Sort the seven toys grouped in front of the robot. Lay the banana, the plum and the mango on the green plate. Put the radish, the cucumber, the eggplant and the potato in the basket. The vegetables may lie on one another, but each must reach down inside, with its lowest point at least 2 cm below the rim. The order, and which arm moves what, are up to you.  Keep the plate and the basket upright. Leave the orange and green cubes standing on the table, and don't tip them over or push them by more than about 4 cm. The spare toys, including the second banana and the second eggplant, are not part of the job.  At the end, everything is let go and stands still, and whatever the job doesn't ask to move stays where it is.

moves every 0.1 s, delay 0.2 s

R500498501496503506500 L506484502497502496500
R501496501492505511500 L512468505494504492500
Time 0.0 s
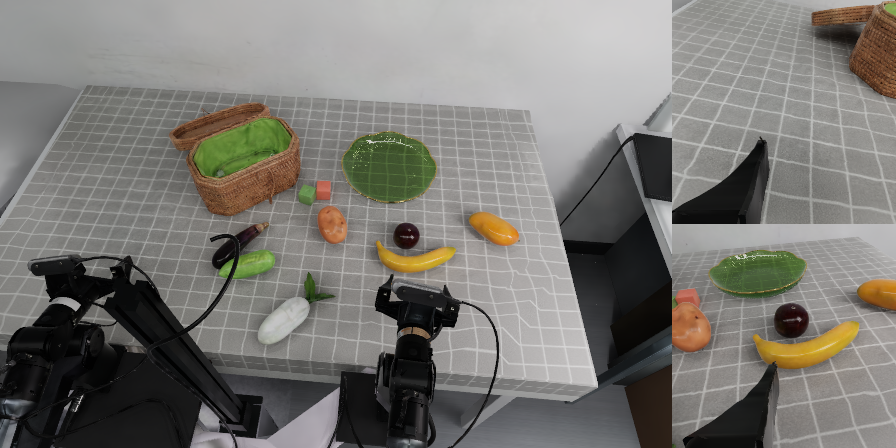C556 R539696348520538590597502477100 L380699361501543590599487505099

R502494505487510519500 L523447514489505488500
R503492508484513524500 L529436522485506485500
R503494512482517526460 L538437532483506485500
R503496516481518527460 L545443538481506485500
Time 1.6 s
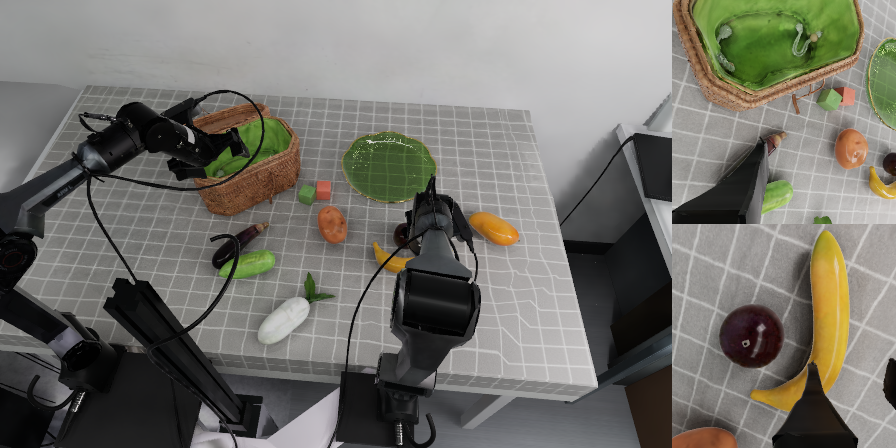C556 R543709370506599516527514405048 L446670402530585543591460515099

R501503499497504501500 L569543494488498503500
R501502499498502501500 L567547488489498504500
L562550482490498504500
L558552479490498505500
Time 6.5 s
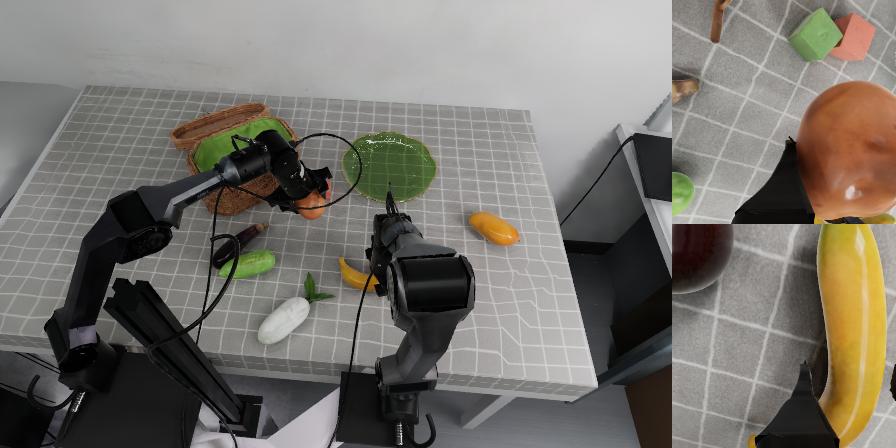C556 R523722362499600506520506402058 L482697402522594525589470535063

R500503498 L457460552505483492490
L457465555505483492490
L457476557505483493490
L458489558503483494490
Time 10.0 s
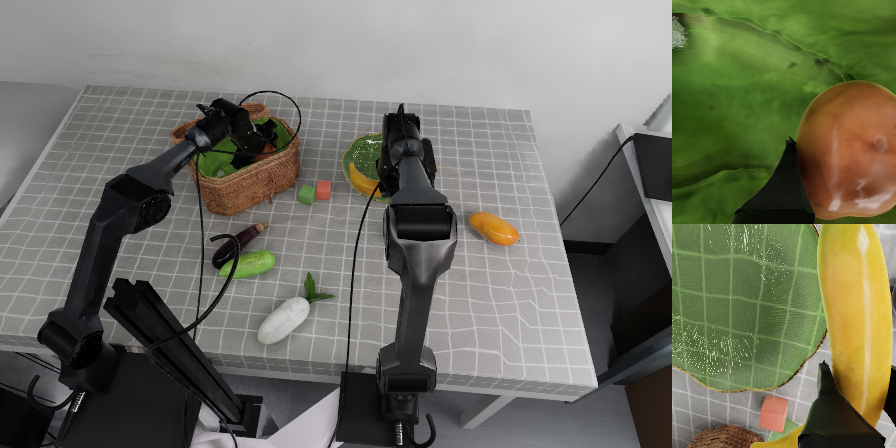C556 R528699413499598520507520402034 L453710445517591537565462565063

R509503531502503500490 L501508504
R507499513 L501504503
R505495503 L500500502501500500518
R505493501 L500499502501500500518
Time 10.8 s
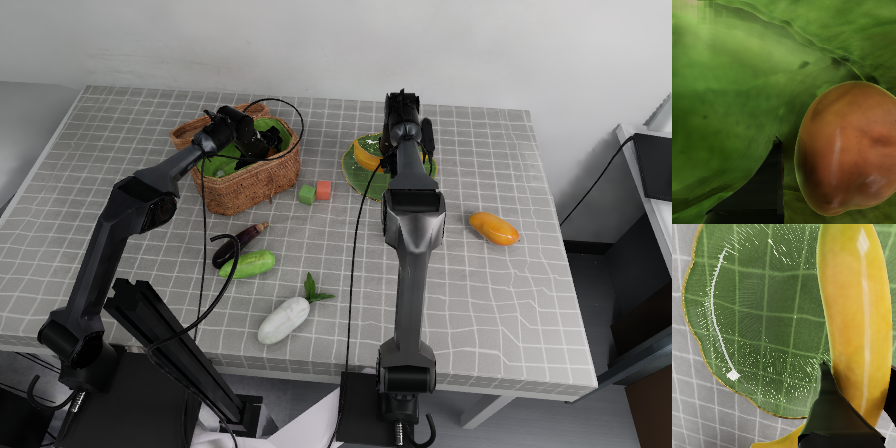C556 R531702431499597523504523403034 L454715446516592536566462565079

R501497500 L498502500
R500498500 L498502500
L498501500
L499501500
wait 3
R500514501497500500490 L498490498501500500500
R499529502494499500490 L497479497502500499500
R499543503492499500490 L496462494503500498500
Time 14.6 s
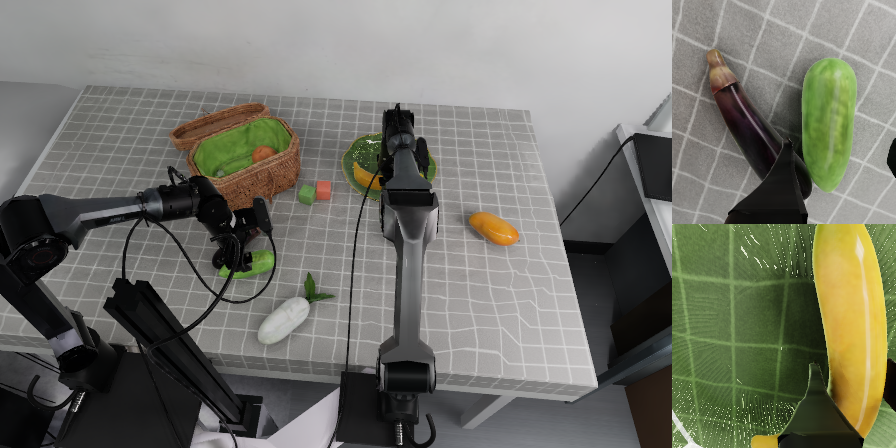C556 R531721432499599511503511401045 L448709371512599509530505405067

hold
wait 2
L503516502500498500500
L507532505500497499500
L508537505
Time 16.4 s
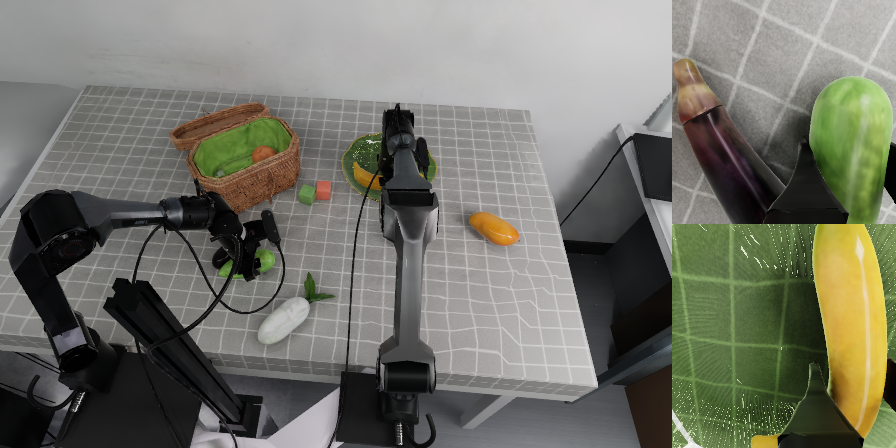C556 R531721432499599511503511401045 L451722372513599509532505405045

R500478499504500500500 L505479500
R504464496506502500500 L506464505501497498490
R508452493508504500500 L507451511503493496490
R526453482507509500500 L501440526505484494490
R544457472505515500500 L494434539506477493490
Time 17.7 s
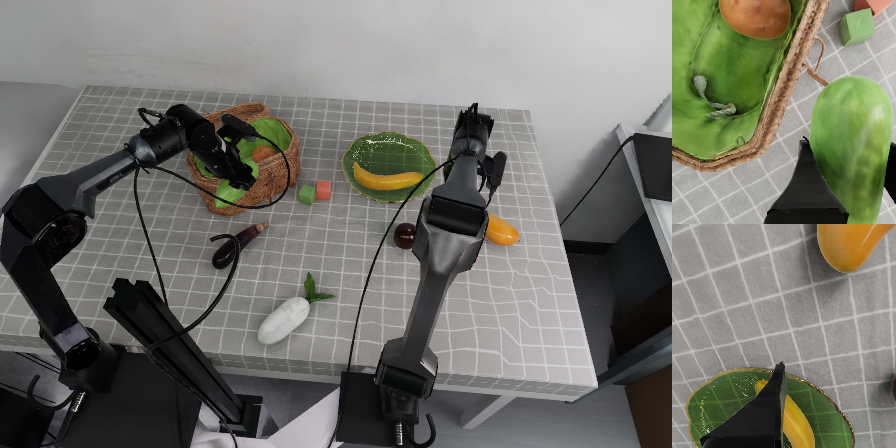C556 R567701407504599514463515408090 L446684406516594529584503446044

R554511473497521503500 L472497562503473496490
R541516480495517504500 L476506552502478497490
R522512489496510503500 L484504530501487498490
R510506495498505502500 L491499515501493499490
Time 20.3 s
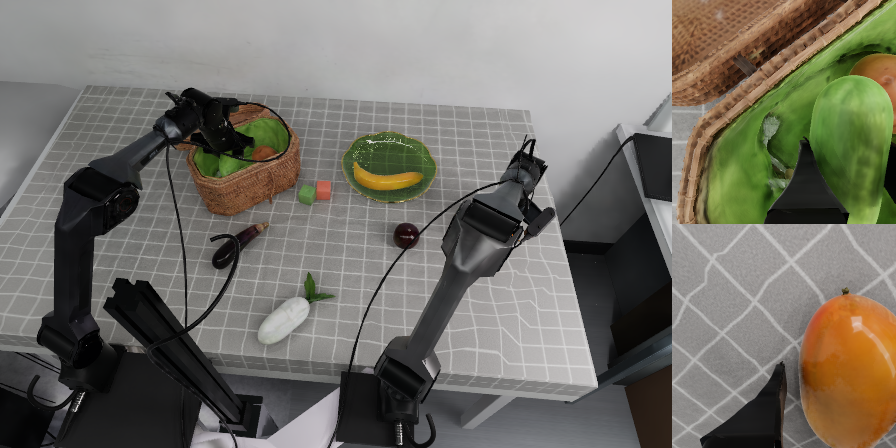C556 R592719394503600506427506432090 L435702437504594534599500490044

R499503500 L501537504496499501490
R499502500 L500524502
R500502500 L500515501
L501509501
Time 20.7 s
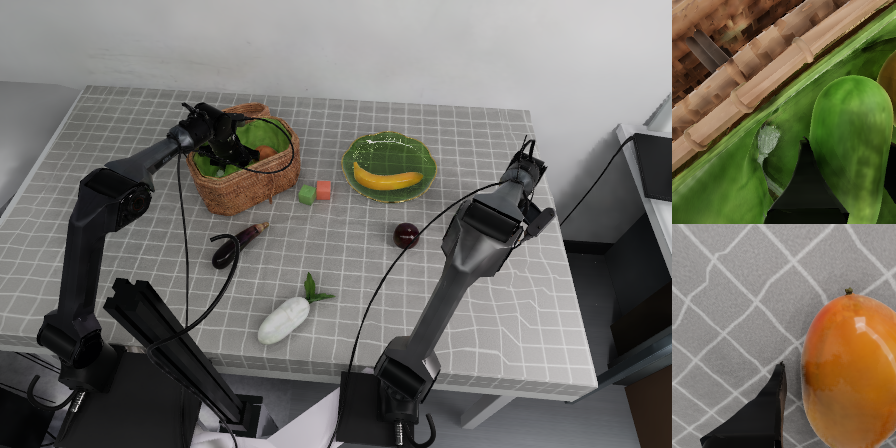C556 R592720394503600506427507432090 L435714439502596530600501491044

L502508501
R499500500500500500460 L502508500500500500514
R500500500500500500460 L502508500500500500514
R500500500500500500460 L501508500499500500512
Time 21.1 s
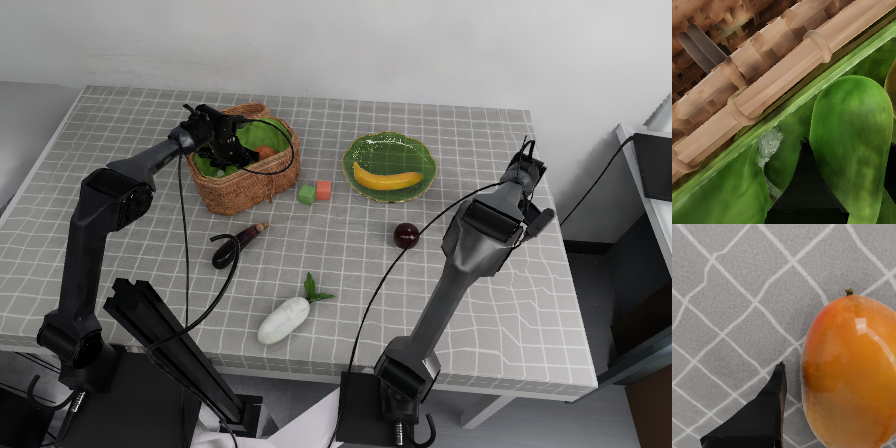C556 R592720394503600506427507432083 L435715439502596529600501491045

R500500500500500500460 L501507499
R500500500500500500460 L500505498
R500500500500500500460 L500502499
hold
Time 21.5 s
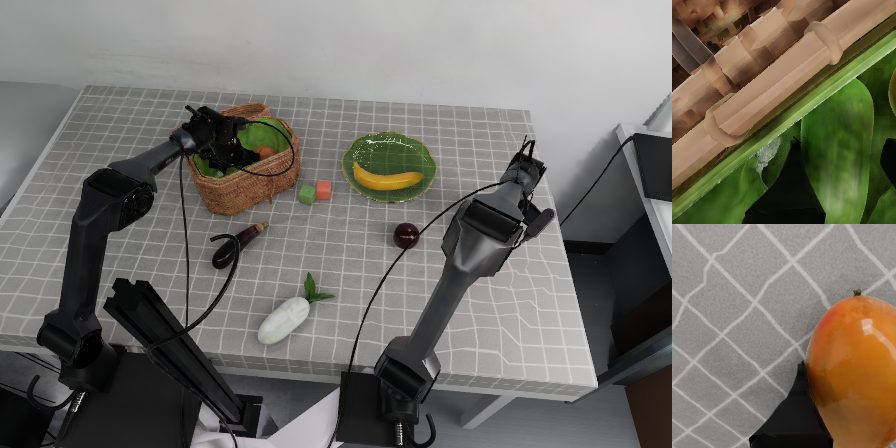C556 R592720394503600506427507432062 L435717439502596529600501491057

hold
R499489500 L500488498501500499500
R499478500501500499490 L500476496502501499500
R493466508503497497490 L499458494504501498500
R487454517505495495490 L499444492505501498500
R474452533508490494490 L498433483504503498500
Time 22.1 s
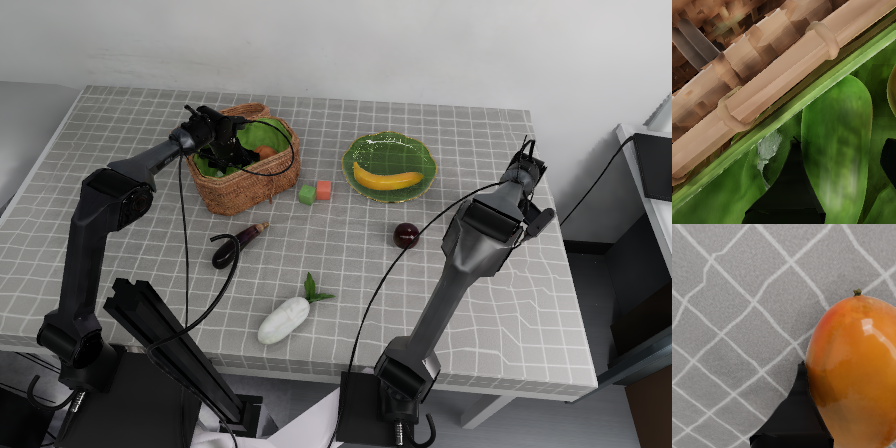C556 R592719394503600506427507432062 L435714439502595530600501491057

R462455545509486493490 L498427475502505499500
R454463553510483492490 L498436455500510500500
R450468556510483492490 L499447437498513501500
R450473558510483492490 L500473423496517502508
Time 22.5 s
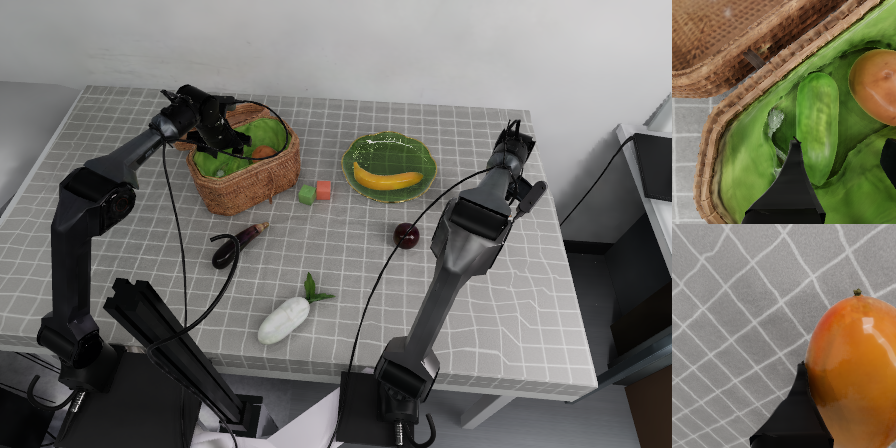C556 R584707405507599515436516425062 L433694434504594533599500489057

R450477559510484493490 L501494416495520502508
R450484559510485494490 L503517418495522502500
R450488559510486494490 L506529423496523502500
R450491558510486494490 L510542432496524502500
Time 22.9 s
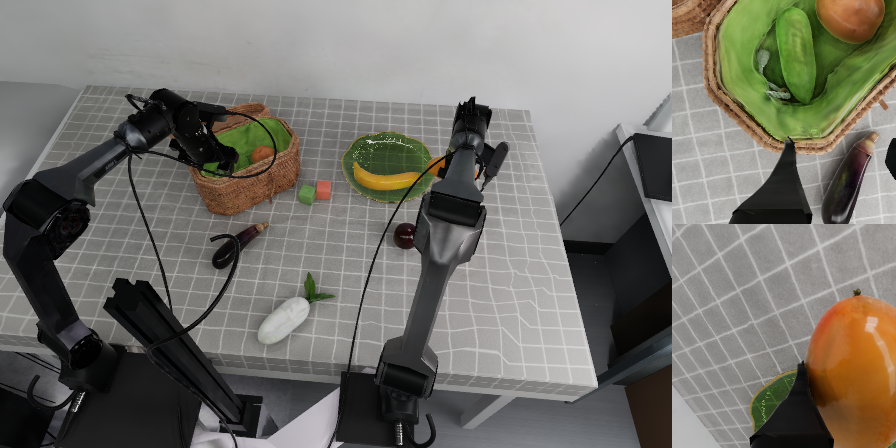C556 R564699427509595529455530416062 L432686406508596526595501468064

R450492558511487494490 L511550439496525502500
R457496550510489495490 L512550457496521501500
R464499541509492496490 L512547471496518501500
R479499524505495497490 L510528486498511500500
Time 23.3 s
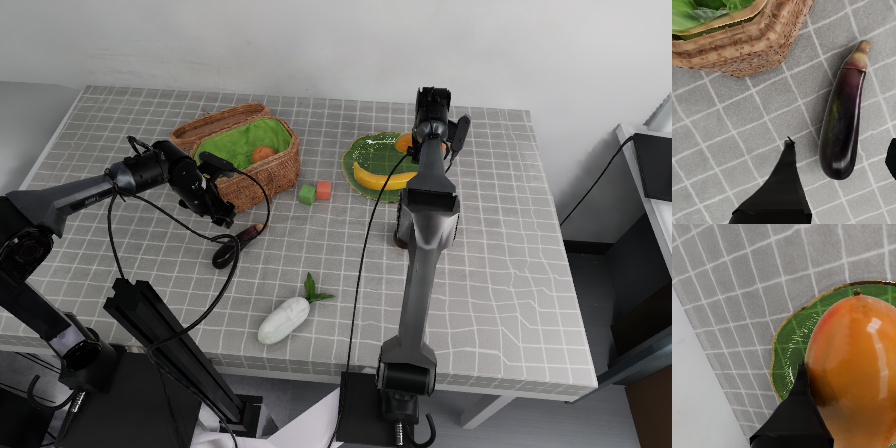C556 R549698444508591540468541414062 L434700386509598518585502447064

R493497510502499498490 L507514494499506499500
R501494503 L504505498
R503493500 L502502499
R502493500 L501502499
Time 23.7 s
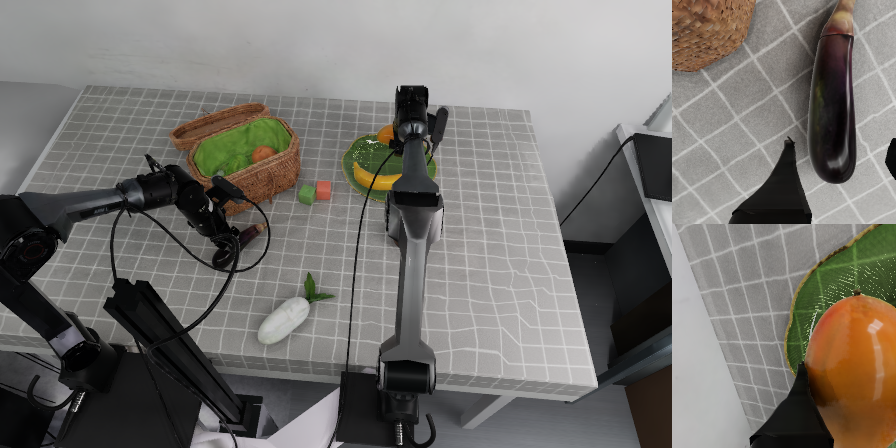C556 R541700452507589545474545415062 L436709381511598515578500437064

R502493500 L501502499
R502494500
R500495500
R500497500
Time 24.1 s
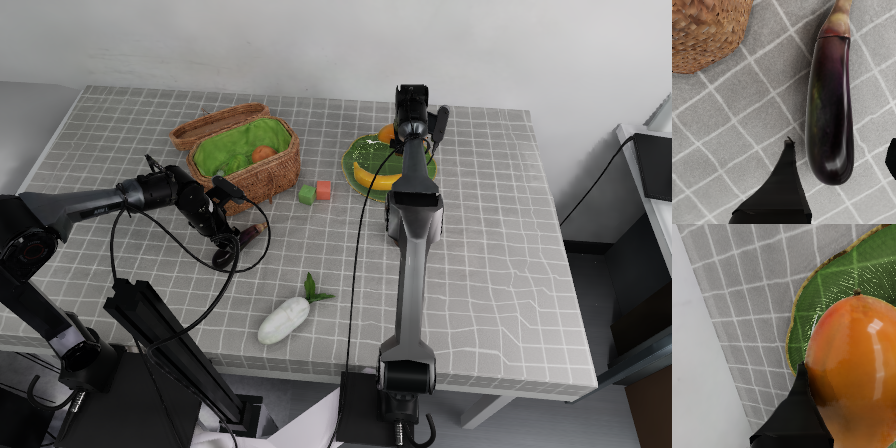C556 R542699452508589545474546415061 L436709381512598515578500437064

R499497500
R499498500
R499498500
R499498500
R500498500
R500498500
hold
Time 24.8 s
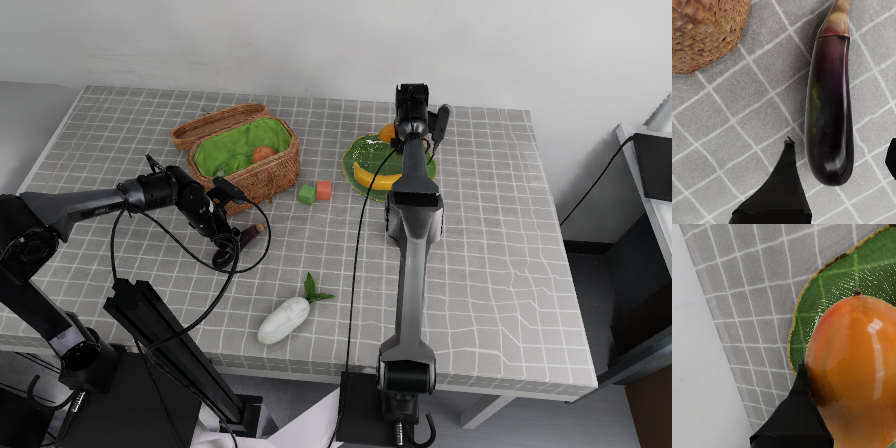C556 R542699452509589545474546415061 L436710381512598514577500437064

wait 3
R500515504 L502510502500496500500
R500529508499498500490 L505519505500493499500
R500543510498498500490 L506526506500493499500
R500554510496499500490 L507528507501494499500
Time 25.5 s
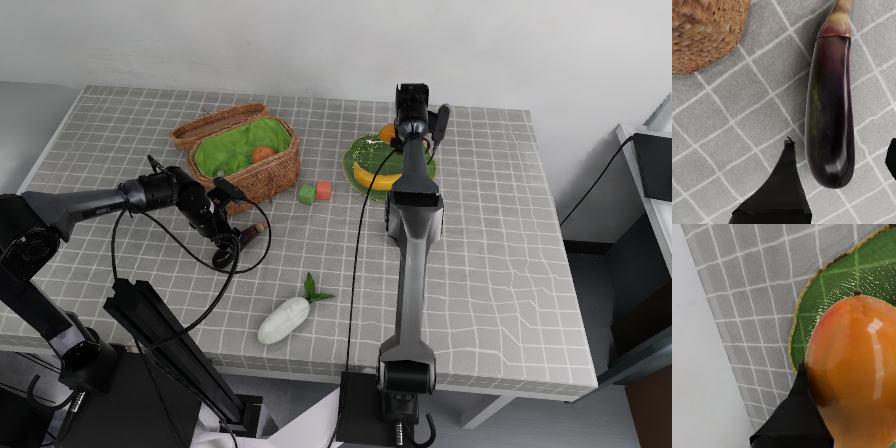C556 R542699453509589546474546415061 L437711381512598514578499438064

R499551507496499501490 L506523506501497500500
R499542506496499501490 L504518505
R499524504 L502509503
R499512503 L501504502
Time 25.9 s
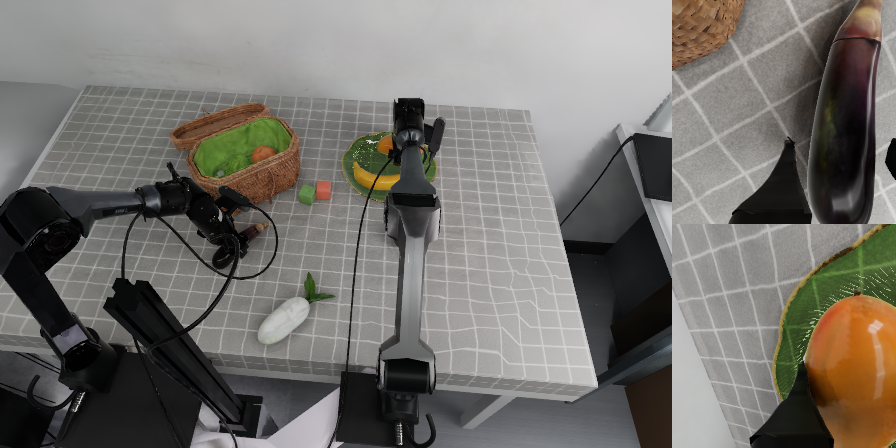C556 R542713455508590542475543413061 L438720383512598514582498443064

R499506502
R499505503
R499505503501499500514 L500500501501500500460
R499505502500499500514 L500500501501500500460
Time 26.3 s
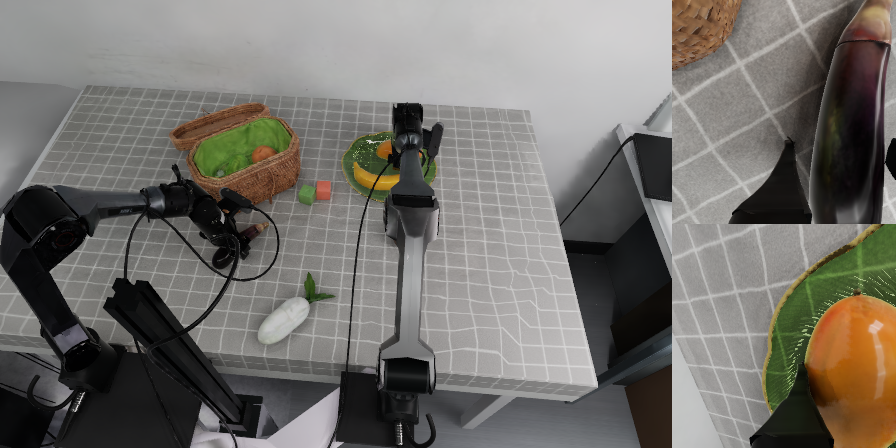C556 R542716455508591541475542413061 L439722383512598515582498443064

R499505501500500500511 L500500500500500500460
R499505499 L500500500500500500463
R499503499 L500500500500500500463
R500502499 L500500500500500500463
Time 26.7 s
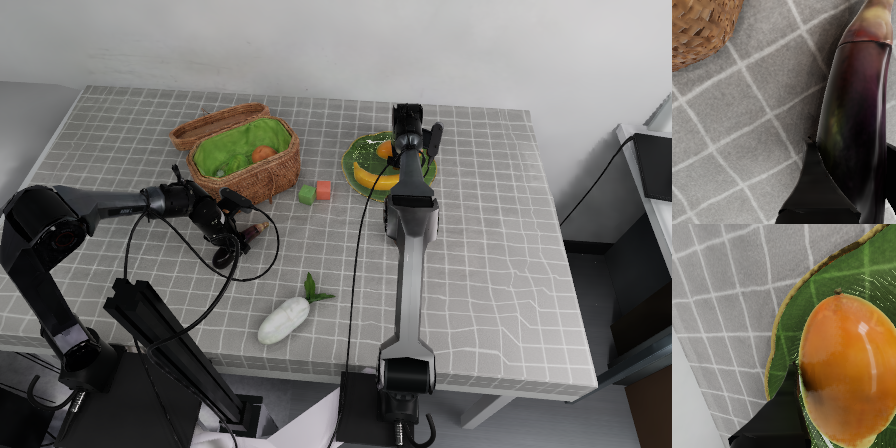C556 R542717456508590542475543413074 L439722383512598515582499443038

hold
hold
R500489497501500500500 L500489500
R500477496 L500477500
R499461486500497499500 L500460502501500499490
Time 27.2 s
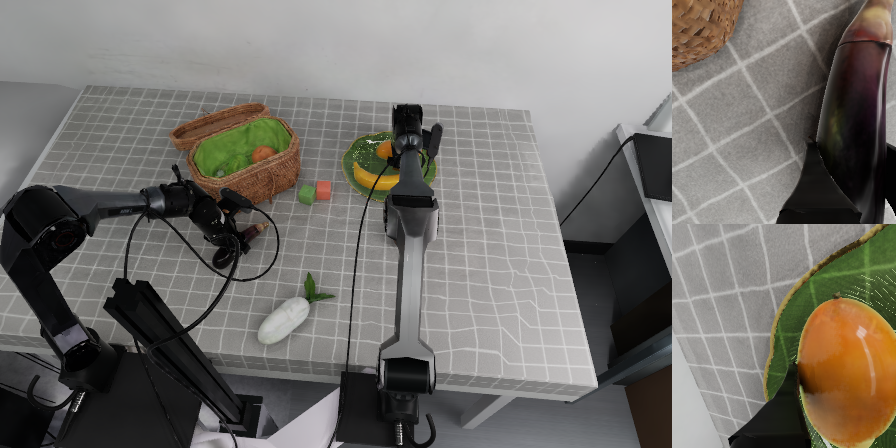C556 R542718456508590542475543413074 L439722383512598515582499443037

R498449477499494498500 L501446505503500498490
R497450456495490496513 L500433515505500497490
R497459439491487495513 L498426524506499496490
R497475424488485495507 L493427539507498497490
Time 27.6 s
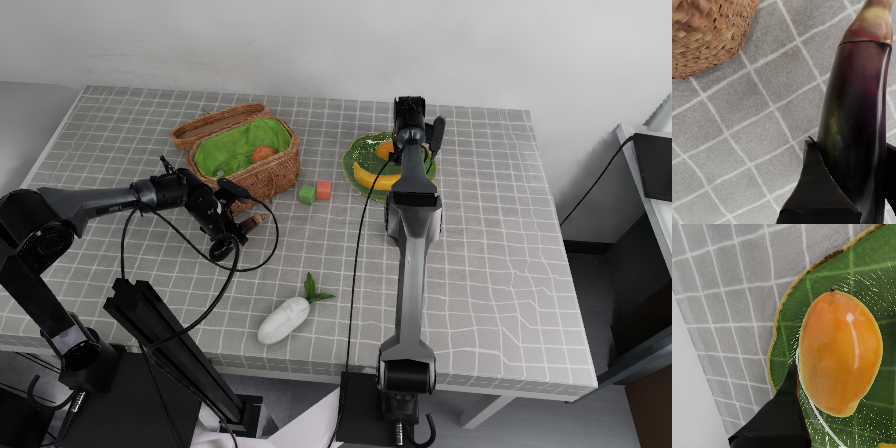C556 R542707451508591541479542412077 L439711384512598516582499443037

R497485417488484495500 L490431549507496497490
R498496416488484496500 L486445560507495498490
R499501417488485497500 L484459567506494499490
R501509419488485498500 L480478572505494501490
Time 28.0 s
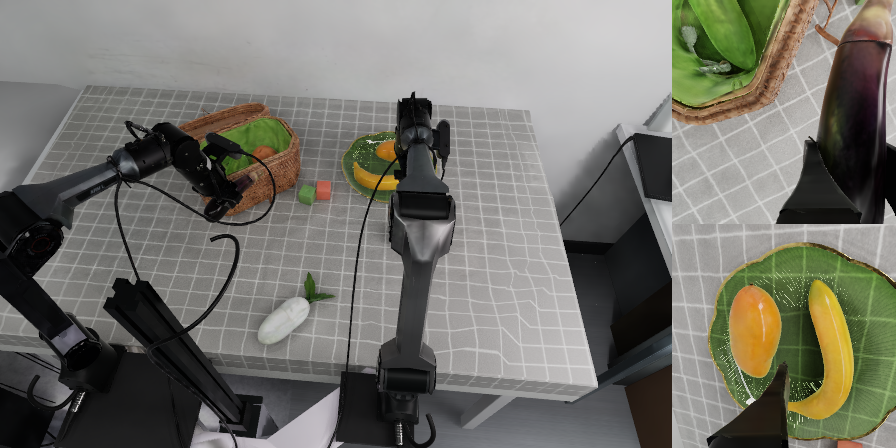C556 R540699425506595529496529405086 L439689398516596525584500446037

R501515421488485499500 L479489574504495501490
R502520438489487499500 L480500564503496502490
R502522455489488500500 L483507554502498502490
R502514477494492500500 L489505531
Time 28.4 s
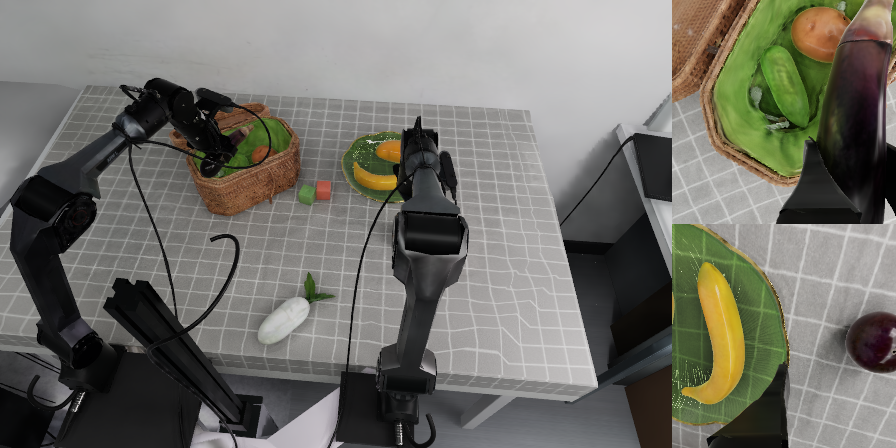C556 R539703398505599515513514402086 L433682423514594532588503453037

R502505491498496500500 L494500513
R502499498 L497495503
R502497500 L498493501
R502497500 L498493501
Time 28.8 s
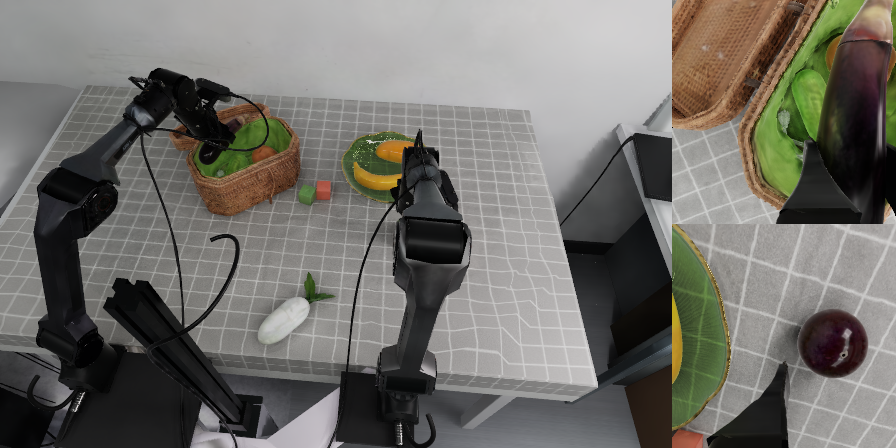C556 R539708389504600507521506403086 L430686433512594532589505454037

R502498500 L498494501
R502498500 L498495501
L499497500
L499498500
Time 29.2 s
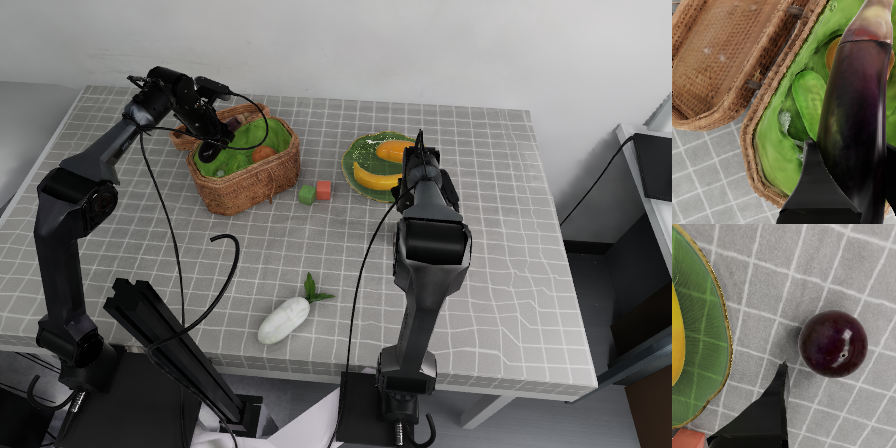C556 R540707389504600508522507403086 L430685433512594533589505454037

hold
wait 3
R501517501500495499500 L500512501498499500490
R502535503499490498500 L500526502496498501490
R502541504499491498500 L500539504494498502490
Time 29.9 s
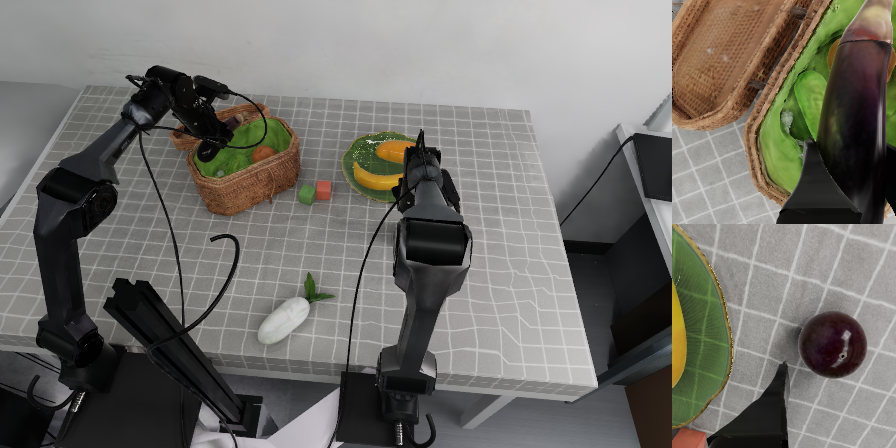C556 R540707389504600508522508403086 L429684433511594533589505454037

R502541503499495499500 L501551506493498503490
R502526502 L501553507492498503490
R502514502 L501551507493498503490
R502507501 L501540506494499502490
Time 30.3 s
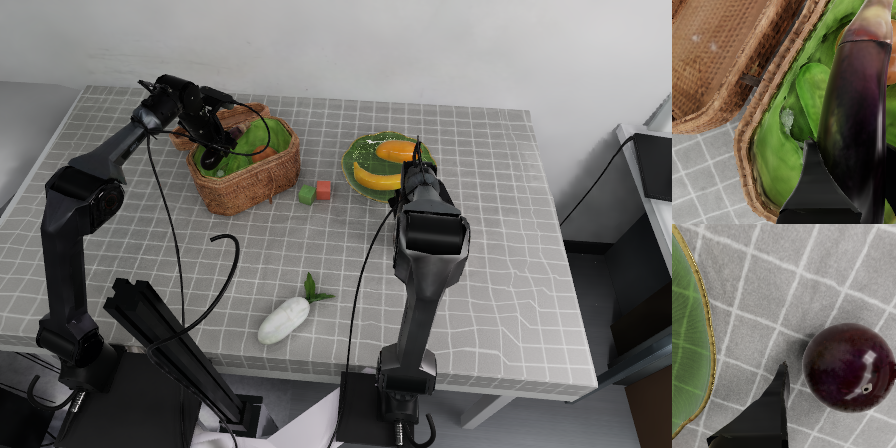C556 R540718390503600509529508405086 L429695434509596527589505454037

R502505500 L501530506496499501490
R502505499 L501517505
R502506499 L501508504
R501505499 L501503503
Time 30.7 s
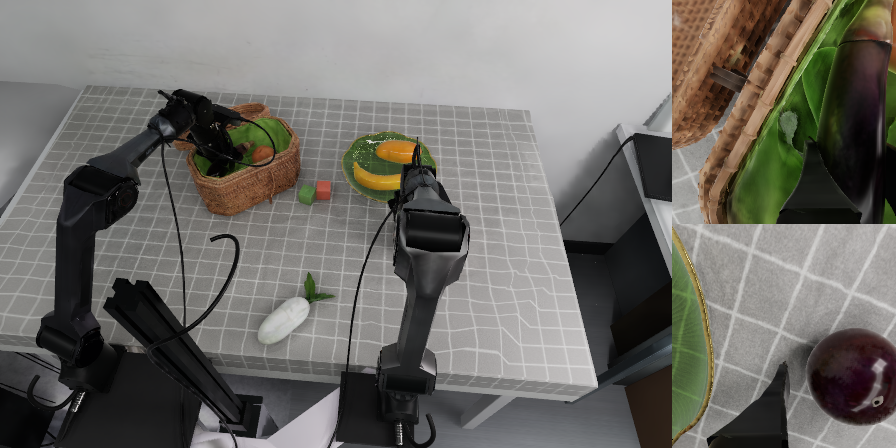C556 R540720391503599510529508405086 L429707435506598520589504454037

R501503499 L502502503
R501501499499500499460 L501503503501499500514
R500501499499500499460 L501503502501499500513
R500501500500500500460 L501503502501499500511
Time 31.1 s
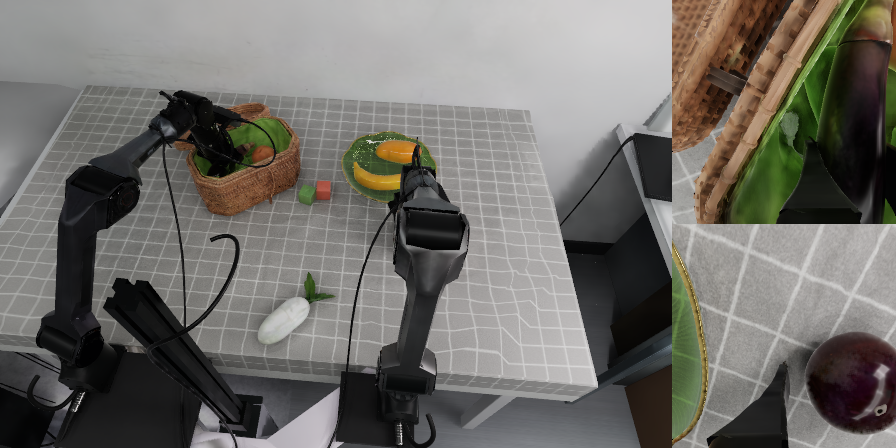C556 R540721390504600509529507405079 L429708435506598520589504455038

R499500500500500500460 L501503501
R499500500500500500460 L500503499
R499500500500500500460 L500503499
L500503498
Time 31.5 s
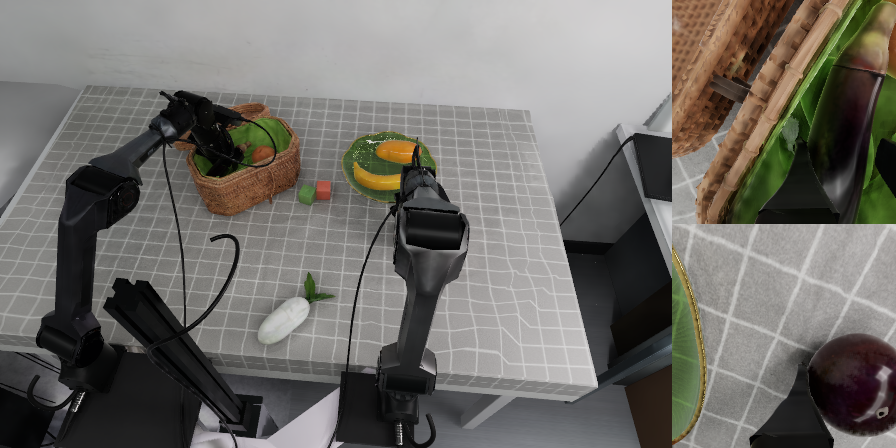C556 R541721390504600509530507405062 L430708436507598521589504455050

L500502498
L500502498
hold
hold
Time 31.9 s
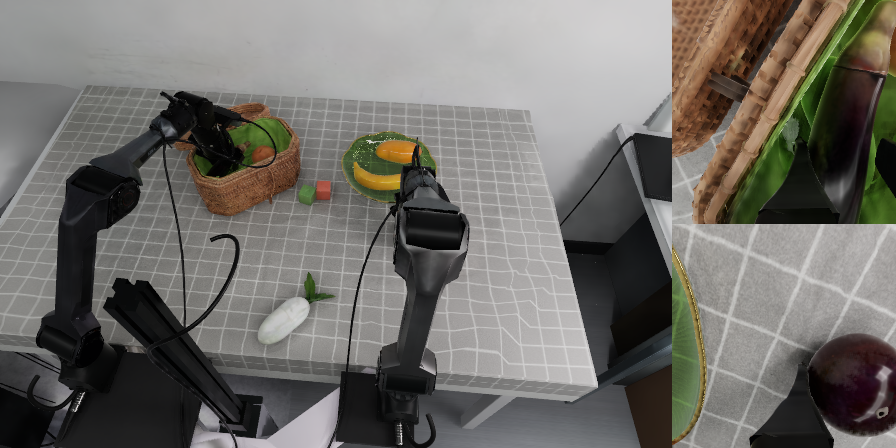C556 R541721390504600509530507405062 L429709436506598521590504456050

hold
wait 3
R500491500 L500488499502501499500
R500483500 L500477498503501498500
R498472505502496500490 L500460494505500497500
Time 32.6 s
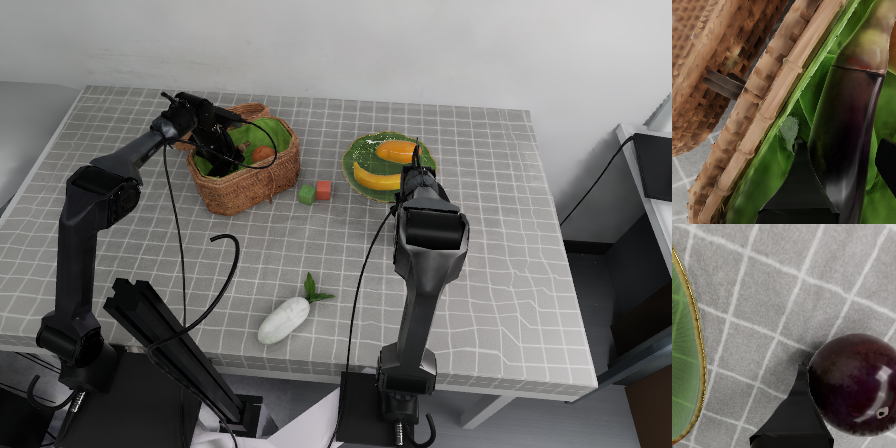C556 R541721390504600509530507405062 L429709436506598520589504456050

R497462512504492499490 L500446491506500497500
R492458527507485499490 L504441475505499496500
R488458539508480499490 L508441460503497496500
R483462550508477499490 L515454442501498495500
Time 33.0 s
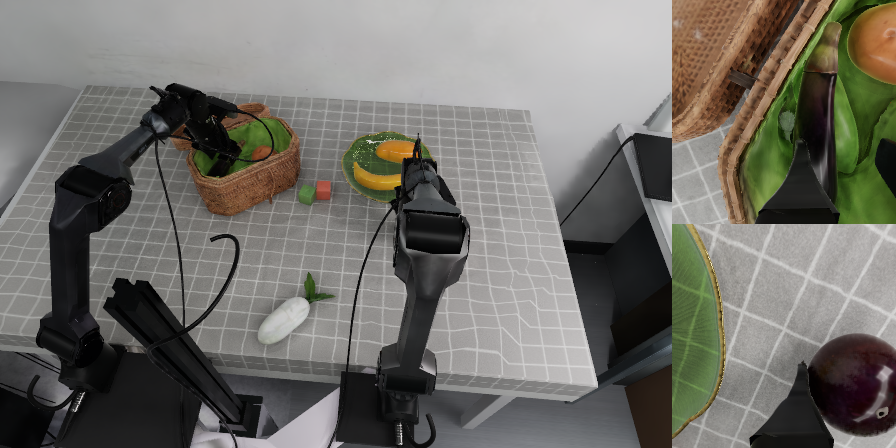C556 R540715392505599510534508406062 L430698434509596526590504456050

R480468556508476499490 L520467431500500496500
R478475558507476499490 L523485425498502496533
R477479559507476498490 L527493425498504496533
R477482560508477498490 L528501427498505497519
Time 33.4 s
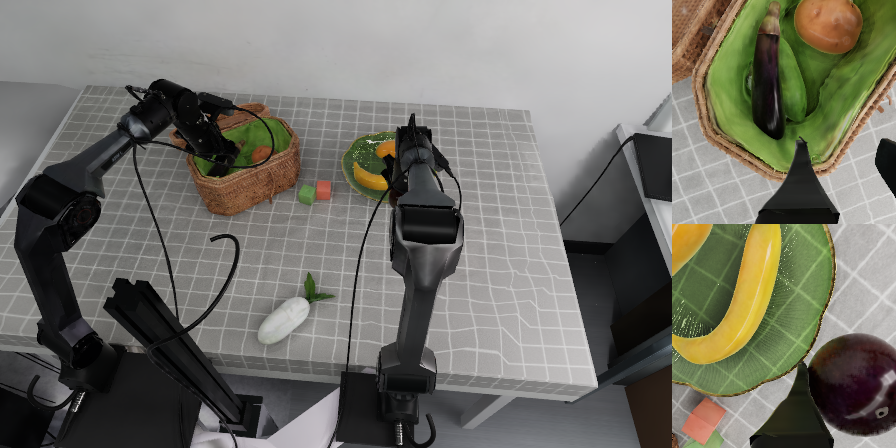C556 R536703409504598520557514419062 L435684415513596527590500456057

R477484559508477498490 L529506428498507497500
R479488554508479498490 L530511429498509498500
R481491549507481498490 L530514430498510498500
R484495540506484498490 L531518431497511499500
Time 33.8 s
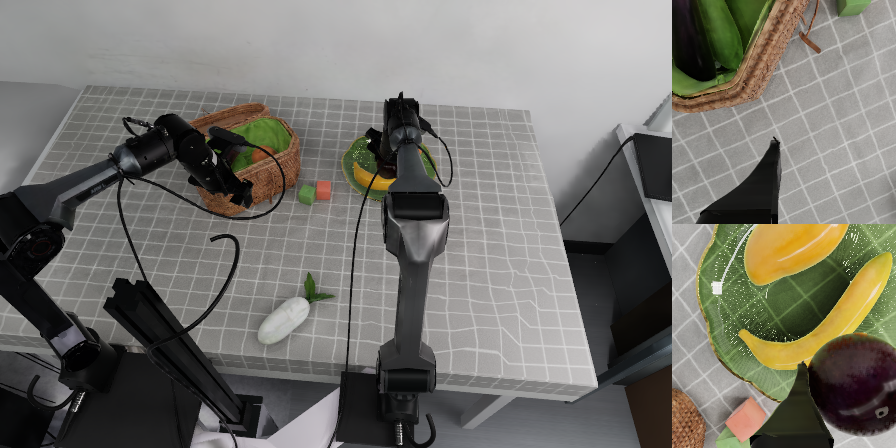C556 R530700430501596529576518437062 L445685389517596522586497450082

R486497532505486498490 L531520432497511499500
R490497518504491499490 L531523433497512500500
R493495508502495501490 L531525434497512501500
R495493503501498501490 L531528437497511502500
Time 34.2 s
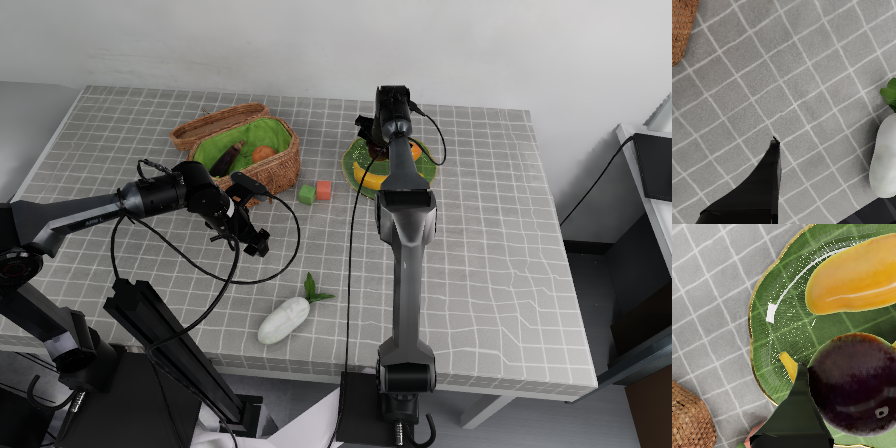C556 R526700443499594534586519452062 L456692365519597516578495438082

R496491502 L532534440496510503500
R497492501 L526536453496506505500
R497493501 L520535466496502507500
R497493501 L511522483498500505500
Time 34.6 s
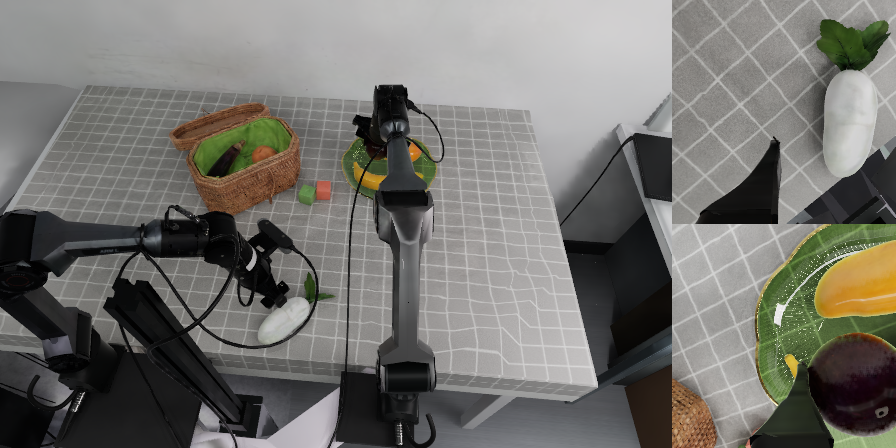C556 R525701444498594534587518454062 L466701344518598509569494428082

R498495501 L507509494
R499497500 L505500500
L505498502
L504498502
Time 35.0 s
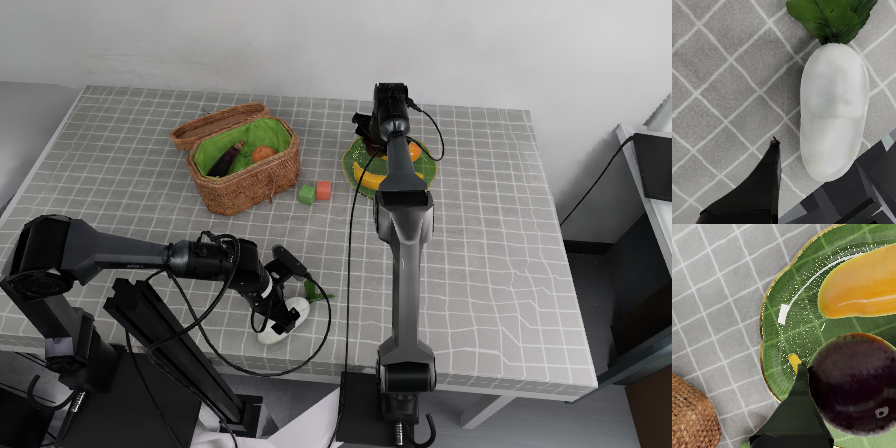C556 R524699445497594535587519455062 L469709337512599507569496427082

L503499502
L502499501
hold
hold
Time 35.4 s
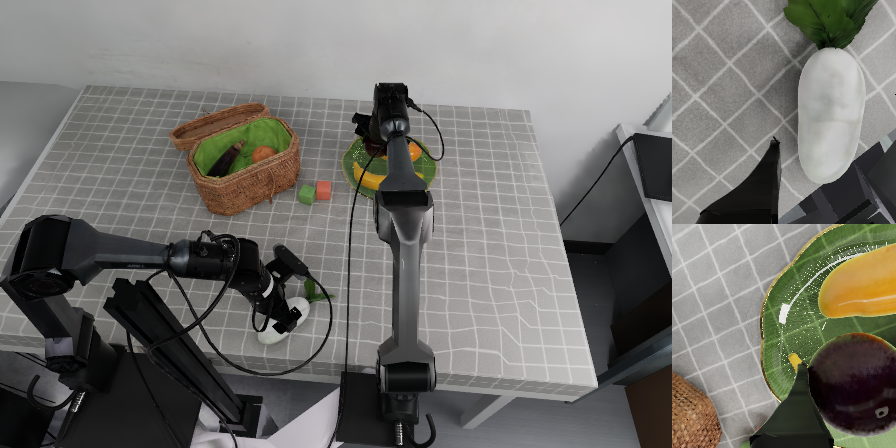C556 R524699445497594535587519455062 L469709337513599507569496427082

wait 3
R501514501498500500490 L503511502
R502529501496500499490 L506521503500502499500
R502543502493500499490 L507528503
R503555504492500499490 L504531504
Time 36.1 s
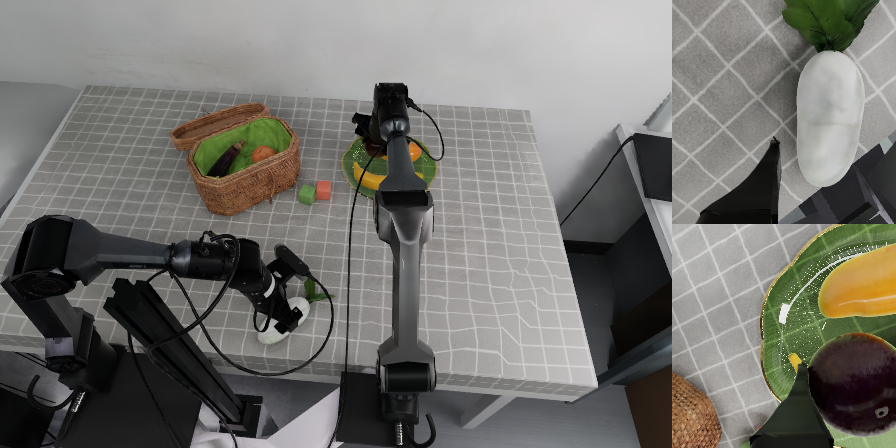C556 R524700445497594535587519455062 L470710337514599507569496427082

R503549504493500499490 L502527504
R502537504495500499490 L500523503
R502519505 L499514502
R502510503 L497508502
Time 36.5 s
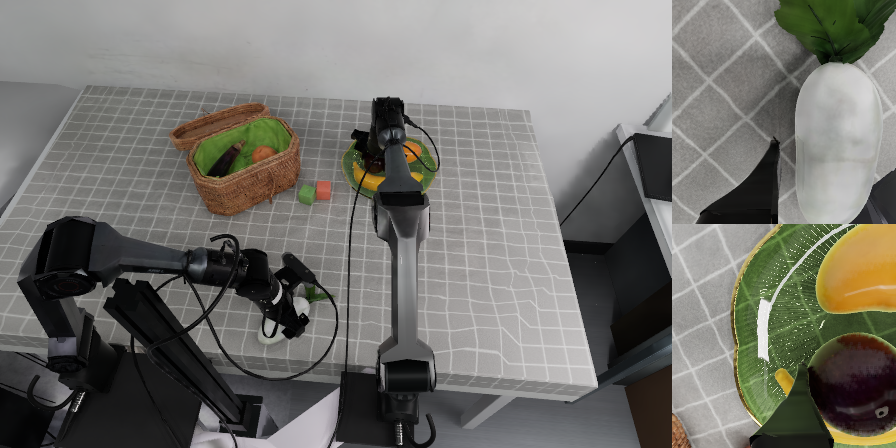C556 R524715444497596526587515453062 L473719338515599507568495427082

R502505502 L496504502
R502504502 L496503502
R502505501500500499514 L496504501501501501460
R502506500499500499513 L495504501501501501460
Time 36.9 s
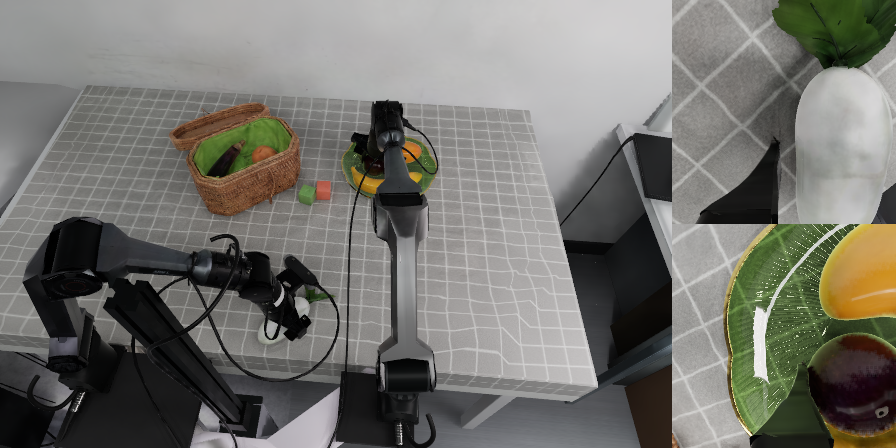C556 R524717445497597526587515453062 L474721338515599507568495427082

R502506500499500499510 L496503501500501501460
R502505500 L497502500500500501460
R502502500 L497502500500501501460
L497502500500500501460
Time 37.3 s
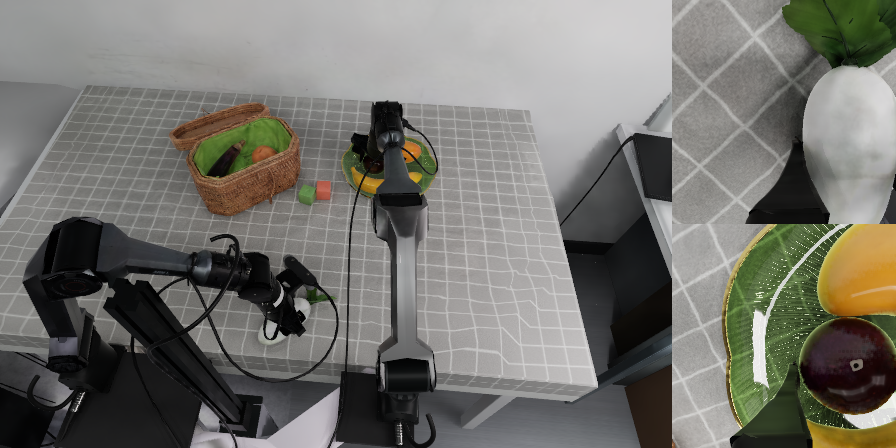C556 R524718445498597525587514453073 L473721338515599507568495427055

L497502500
L498502500
L498502500
L498501500
L498501500
L498501500
L498501500
L498501500
L498501500
L498501500
R500490500502500501500 L498490501
R499480499503500501500 L498478501500501500490
R500469496506500500500 L496463511500503498490
R501461494508499500500 L498450521500503494490
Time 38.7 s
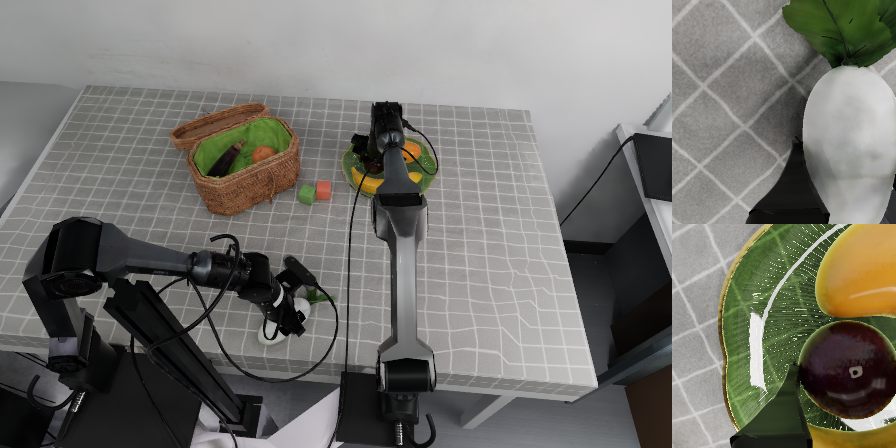C556 R525718445498597525587514453073 L472721338514599507567496426055

R504460489510499500500 L499440539501502489490
R507462485511498499500 L497438552501499487490
R513464477512499498526 L493441563502498487490
R518465472514500498526 L490444567502497488490
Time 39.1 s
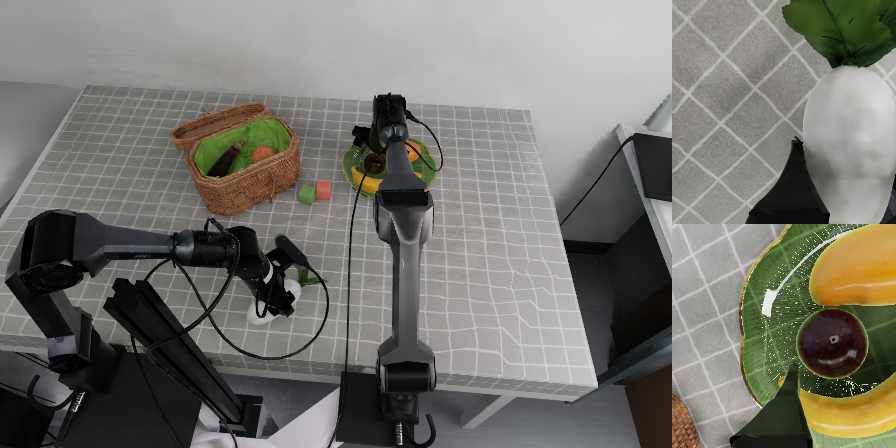C556 R525707442498595532588516456073 L468710347515599508565496424055

R524463464516500497514 L489448570503497488490
R528460459518501496500 L489451571504496488490
R529459455518501495500 L489454572506497489490
R530459454519502494500 L489457574507497489490
